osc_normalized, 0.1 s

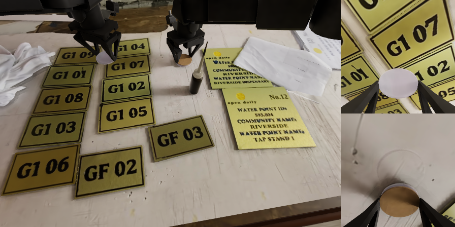R 667 -30 19, 0 0 -100, 50 -86 0, 58. L 599 211 84, 0 2 -100, -36 -93 -2, 58. Base. Camera 219 25 386, 50 -1 -86, -1 -100 1

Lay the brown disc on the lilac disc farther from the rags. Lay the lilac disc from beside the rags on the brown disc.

[0.000, 0.000, 0.000, 0.000, 0.000, 0.000, -0.02, 0.000, 0.000, 0.000, 0.000, 0.000, 0.000, 0.04, 0.000, 0.000, 0.000]
